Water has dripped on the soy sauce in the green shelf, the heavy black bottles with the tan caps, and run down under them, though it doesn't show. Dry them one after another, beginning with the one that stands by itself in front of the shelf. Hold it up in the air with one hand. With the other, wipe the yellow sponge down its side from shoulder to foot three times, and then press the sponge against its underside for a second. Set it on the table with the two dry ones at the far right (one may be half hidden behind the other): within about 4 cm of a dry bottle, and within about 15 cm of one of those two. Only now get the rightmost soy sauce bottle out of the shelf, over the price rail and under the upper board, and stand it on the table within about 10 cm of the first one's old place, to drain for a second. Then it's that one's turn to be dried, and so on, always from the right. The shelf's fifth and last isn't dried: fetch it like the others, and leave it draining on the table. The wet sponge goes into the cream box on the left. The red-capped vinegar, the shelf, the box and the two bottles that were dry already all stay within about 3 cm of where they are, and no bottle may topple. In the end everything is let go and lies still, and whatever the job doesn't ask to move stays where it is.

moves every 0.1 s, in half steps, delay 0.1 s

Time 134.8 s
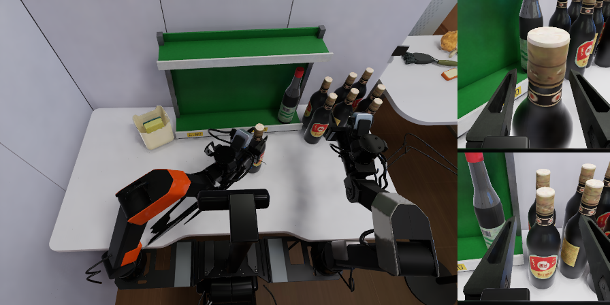C557 R590643380503500600600500497053 L530657371562499579579500438049

R500552504482500501500
R500552504482500501500
R502552504482500501500
R502550502482502501500
R502550502484502499500
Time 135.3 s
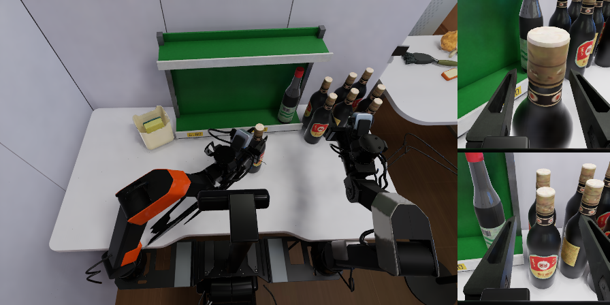C557 R591643380503501600600500497053 L530657371562500579579500438049

R502550504484500499500
R502550504482500501500
R502552502482500501500
R500552502482500501500
R500552504482500501500
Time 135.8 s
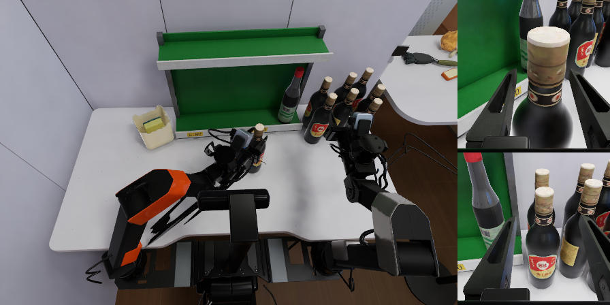C557 R591643380503501600600500497053 L530657371562500579579500438049

R502552504482500501500
R502550504484500501500
R502550502484500501500
R500552502482500501500
R500552502482500501500
R502550504482500501500
R502552504482500501500
